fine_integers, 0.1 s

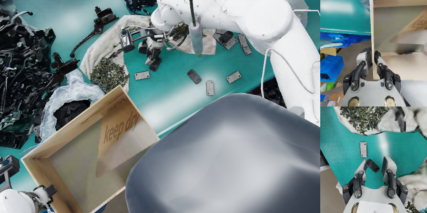R 486 -165 36, -8 50 -87, 87 -39 -30, 45. L 282 299 250, 8 -4 -100, -3 -100 3, 4. Camera 179 12 1025, 14 -11 -99, -61 -79 0
48556,-16506,3577,-22622,-13665,-2715,4463,28212,29891,25004,31048,-450,1251,381

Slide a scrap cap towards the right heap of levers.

48131,-16246,3189,-22640,-13679,-2685,4413,28227,29875,24994,31049,-451,1267,0
